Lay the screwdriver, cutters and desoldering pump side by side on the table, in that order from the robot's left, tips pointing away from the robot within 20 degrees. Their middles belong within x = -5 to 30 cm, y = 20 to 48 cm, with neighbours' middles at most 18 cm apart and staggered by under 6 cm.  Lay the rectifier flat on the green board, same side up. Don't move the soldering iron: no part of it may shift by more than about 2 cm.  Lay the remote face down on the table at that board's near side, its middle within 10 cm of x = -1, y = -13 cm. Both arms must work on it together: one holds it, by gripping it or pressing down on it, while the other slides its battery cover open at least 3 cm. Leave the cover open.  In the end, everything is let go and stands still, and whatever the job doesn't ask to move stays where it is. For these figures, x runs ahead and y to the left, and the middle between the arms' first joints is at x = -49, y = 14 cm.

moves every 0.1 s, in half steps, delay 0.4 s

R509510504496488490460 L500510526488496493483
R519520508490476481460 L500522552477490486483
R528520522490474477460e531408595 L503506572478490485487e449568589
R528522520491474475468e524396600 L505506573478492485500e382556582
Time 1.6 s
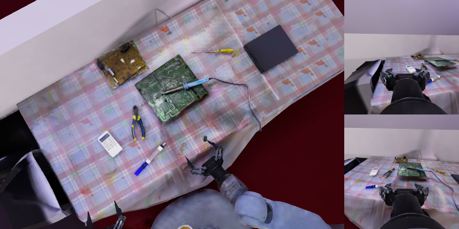C583 R530734246450560563579501562104e653693170 L440732193465528589593499537103e507710047

R528522522492474473480 L504506575477492486500
R526526517488474476490 L507514574475494488500
R527522519490474477500 L504526571467494486500e250474631
R530524521491474475500e481386583 L500528574464492488500e307472661
R530522521491472475500 L492522577466490488500e366474674
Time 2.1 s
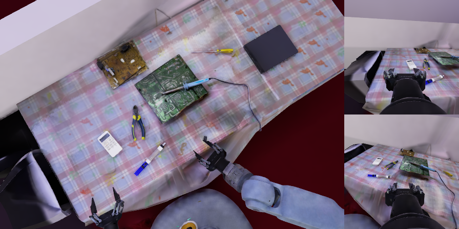C583 R534739248451574545563495577049e658676186 L440738205463550578589494546088e492720063

R532524522489470474500e470408563 L492516579470490488500e419478666
R541526527487468469500e444378583 L492514577473490487500
R554530533485464462500e422352596 L495516571473490487500
R566532540487460458500e414352595 L493516564477490488500e482470622
R582528553488462454500e411350587 L491514555480492490500e456444599
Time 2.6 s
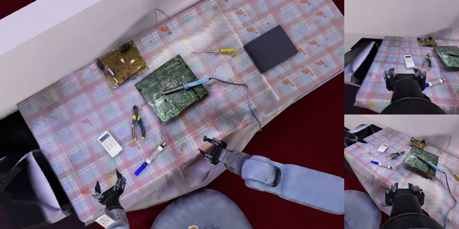C583 R538746249456586526542494591043e653654206 L442746223467576557583494555087e448716096

R597522565493466454500e414354573 L492514542481492492500
R594508571498478462500e433370548 L486504524490496498500
R581500567501486470500e444396531 L488504519492498499500
R545498544500490483500 L497510518491496496500e479462537
R516506513497492490500 L497506523493496497500e477458540
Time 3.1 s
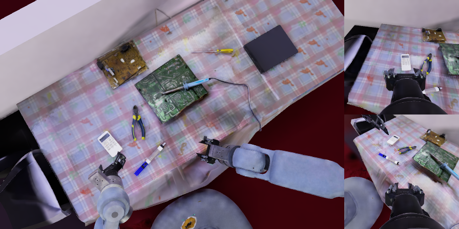C583 R537752246465593508520499598043e643641219 L443751237474589538578496562087e441708123

R508506507499494493500 L492502519494498498500
R507506505498494495500e459460516 L493504512493496497500
R507506503498494495500e452452517 L499506513493496497500e485464531
R511504509499494493500 L500504515494498498500e481456531
R507504505498494495500 L490502513494498500500
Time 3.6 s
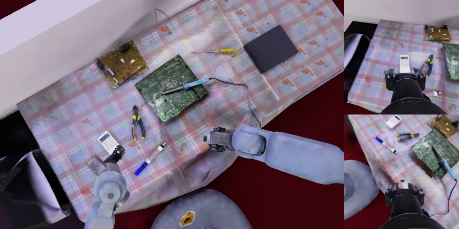C583 R548753254479598504510498599043e632626226 L442752241476592532577498564087e435699133

R505502504e475480507 L493502508
R502502501e483484504 L497502503e493488506
Le494490500
hold
hold
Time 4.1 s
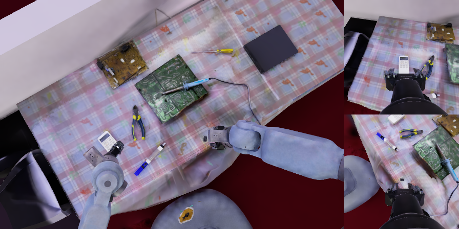C583 R549754255483598501505500600043e625619229 L442753244478594526575499566087e433693139

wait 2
R498528499500486500500
R494550498500476500500
R502544496499482497500
R501534498501488498500e456498517
R496532500500490500500e456498517
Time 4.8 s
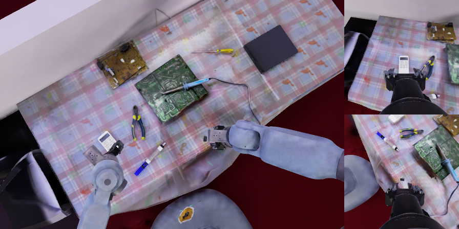C583 R549755255483598501503499600043e622618230 L442753244478594526575499566087e433691140

R499532497498492499500
R502520501
R500514500
R496514500
R494516498e479502509
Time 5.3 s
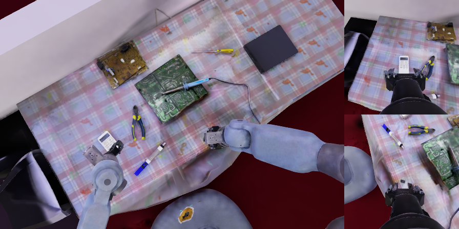C583 R548765255483598498489500599043e612619234 L442753244478594526575499566087e433691140

R494514498e480502507
R500514500
R500514500
R498510499
R496506498
